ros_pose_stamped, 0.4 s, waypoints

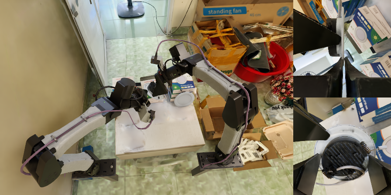R 315 -13 211, -7 85 -53, 87 -20 -44, 86. L 289 35 227, 42 -70 -57, -29 50 -82, 3. Camera -131 41 896, 51 -1 -86, -6 -100 -2
right_pose: {position: {x: 0.3153, y: -0.0133, z: 0.2111}, orientation: {x: -0.744, y: -0.458, z: -0.221, w: 0.434}}
right_gripper: {position: 0.0858}
left_pose: {position: {x: 0.2887, y: 0.0352, z: 0.2267}, orientation: {x: -0.235, y: 0.856, z: -0.444, w: 0.125}}
left_gripper: {position: 0.0028}

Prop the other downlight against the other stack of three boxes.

right_pose: {position: {x: 0.3310, y: -0.0408, z: 0.2394}, orientation: {x: -0.747, y: -0.465, z: -0.226, w: 0.418}}
right_gripper: {position: 0.0870}
left_pose: {position: {x: 0.2864, y: 0.0337, z: 0.2310}, orientation: {x: -0.225, y: 0.851, z: -0.457, w: 0.126}}
left_gripper: {position: 0.0000}
